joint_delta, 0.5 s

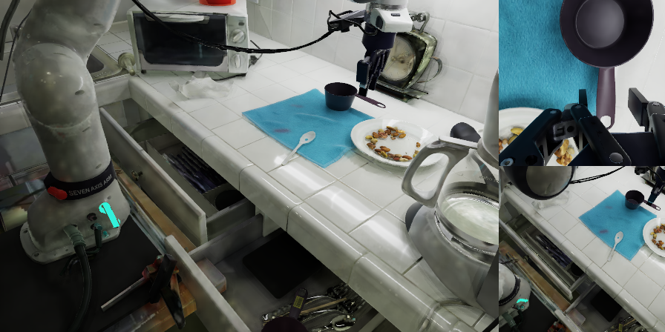R joints -10 33 -8 -85 5 117 61, 677 -201 279, 0 1 -100, 98 18 0, 46. Camera -131 -672 691, 52 60 -60, 76 -65 1

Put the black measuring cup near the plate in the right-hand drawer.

R501532501501495527487460
